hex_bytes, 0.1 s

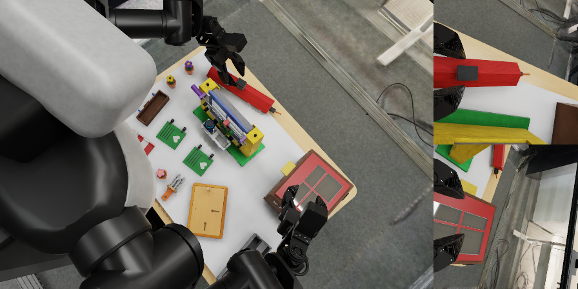R 249 908 96, 39 63 67, 87 -3 -48, 55. L 75 1061 507, 48 82 -32, -56 0 -83, 41. Camera 1142, 0 97 25, 100 0 0

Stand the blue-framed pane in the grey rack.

8247548378A47D0763C2E7FD7F97E78008008008CB
